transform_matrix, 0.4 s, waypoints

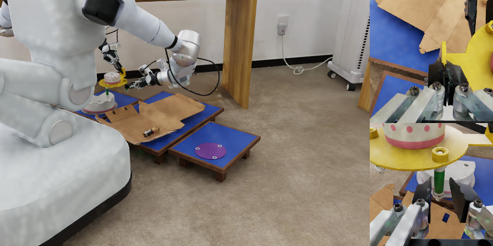R 427 127 268, -23 91 -34, 97 25 0, 22. L 475 206 310, 16 -59 -79, -96 -26 0, 4. Camera -823 -1100 959, 73 51 -46, 58 -82 0
right matrix: -0.089 0.969 -0.232 0.427 0.328 0.249 0.911 0.127 0.941 0.005 -0.340 0.268; gripper: 0.022
left matrix: 0.209 -0.965 0.159 0.475 -0.762 -0.263 -0.592 0.206 0.613 0.003 -0.790 0.310; gripper: 0.004

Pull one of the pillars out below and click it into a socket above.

right matrix: -0.087 0.967 -0.238 0.424 0.326 0.253 0.911 0.132 0.941 0.002 -0.337 0.267; gripper: 0.009
left matrix: 0.210 -0.965 0.158 0.475 -0.763 -0.263 -0.590 0.206 0.611 0.003 -0.791 0.310; gripper: 0.000
